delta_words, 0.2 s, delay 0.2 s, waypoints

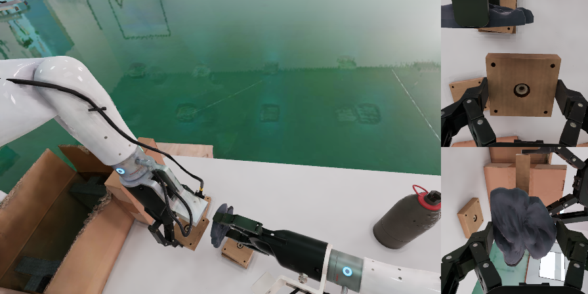R -60 537 219, -87 22 44, -20 -97 9, 73. L -145 554 218, 19 98 -10, -44 0 -90, 79. Camera 712, -9 75 66, 99 12 0

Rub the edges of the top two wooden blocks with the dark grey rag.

R right 9 up 3 near 6 tipnear 4 tipright 1 close 41 L left 3 down 4 away 2 tipaway 1 cw 3 close 41
